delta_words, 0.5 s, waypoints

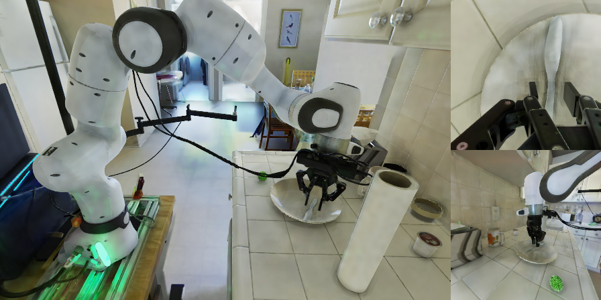R 271 452 523, -10 99 -13, -85 -1 52, 35. Camera 490, 1 46 89, 100 -1 0

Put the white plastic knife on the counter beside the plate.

R left 3 down 13 cw 1 close 1
